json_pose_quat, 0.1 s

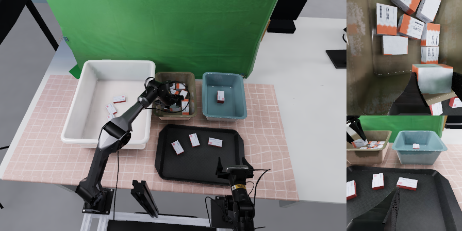R 172 -286 139, 95 5 -31, 6 -100 1, 100. L 456 -19 115, 22 -34 -91, 4 -93 36, 52. Camera -142 -46 1029, 51 3 -86, 6 -100 1
{"right": {"position": [0.172, -0.286, 0.139], "rotation": [0.013, -0.810, -0.028, -0.585], "gripper": 0.100}, "left": {"position": [0.456, -0.019, 0.115], "rotation": [0.177, 0.978, 0.042, 0.105], "gripper": 0.052}}

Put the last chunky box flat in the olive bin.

{"right": {"rotation": [0.012, -0.810, -0.028, -0.585]}, "left": {"position": [0.461, -0.021, 0.084], "rotation": [0.125, 0.985, 0.041, 0.113], "gripper": 0.035}}
